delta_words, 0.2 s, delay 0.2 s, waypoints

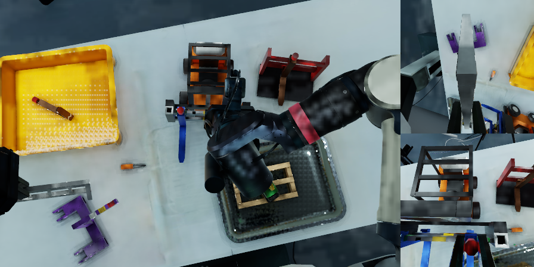R 69 772 217, 1 80 60, 100 1 -3, 16. L -352 667 28, 23 94 -24, -23 29 93, 10. Camera 992, 0 98 21, 100 0 0

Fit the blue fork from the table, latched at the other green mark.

R right 10 tipaway 0 close 16 L down 1 tipaway 0 close 10
